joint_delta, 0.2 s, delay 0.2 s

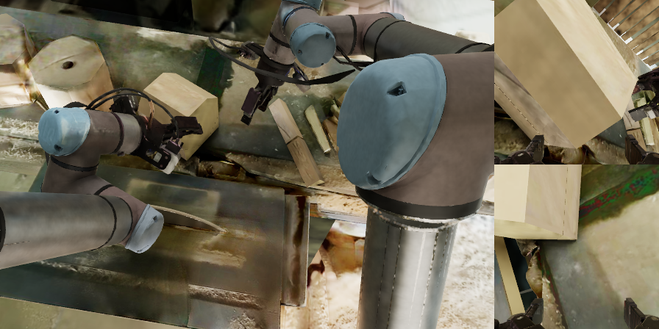R joints 92 -52 81 -105 -72 129, 625 -108 44, -27 30 -92, 73 -56 -39, 87. L joints 55 -64 127 -197 -104 132, 541 59 85, 40 -58 -71, -1 -78 63, 88. Camera 77 -4 760, 49 -9 -87, -10 -99 5

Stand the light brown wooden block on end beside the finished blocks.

R516568371680643200501 L500500500500500500499
